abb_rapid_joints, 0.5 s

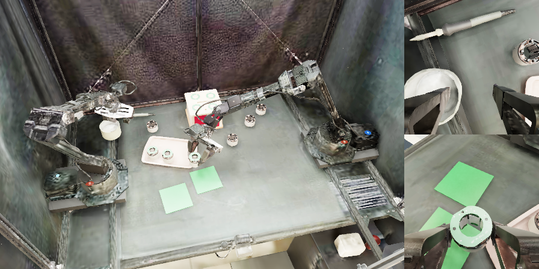R joints -12 31 -2 57 43 -88, -3 106 87, -47 55 -69, 77 63 -2, 45. L joints 69 -24 56 1 35 -1, 247 374 99, 35 -14 -93, -37 -93 0, 53. Camera -703 218 1040, 65 -13 -75, -20 -98 0
T_ROB_R: MoveAbsJ [-11.7,31.1,-1.8,57.2,42.7,-88.2], vmax, fine, tool0;
T_ROB_R: g_MoveTo 44.8;
T_ROB_L: MoveAbsJ [69.1,-24.1,56.3,0.9,35.3,-0.9], vmax, fine, tool0;
T_ROB_L: g_MoveTo 53.0;

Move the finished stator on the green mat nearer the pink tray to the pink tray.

T_ROB_R: MoveAbsJ [-15.6,35.8,-15.0,48.1,39.1,-70.5], vmax, fine, tool0;
T_ROB_R: g_MoveTo 32.2;
